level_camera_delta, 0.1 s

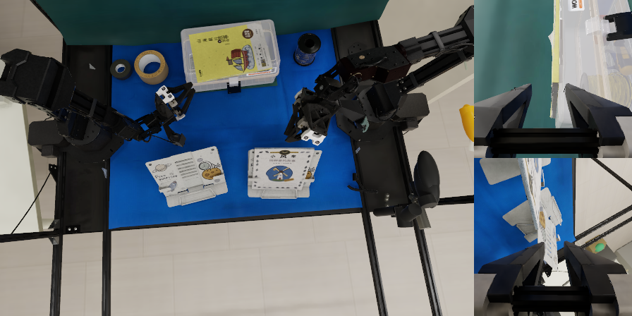R 131 670 201, -44 79 -42, -3 -49 -87, 19. L -145 783 384, 76 -2 65, 2 100 0, 34. Camera 941, 0 98 21, 100 0 0

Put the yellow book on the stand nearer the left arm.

R500500500500500500501 L498509503499499502501
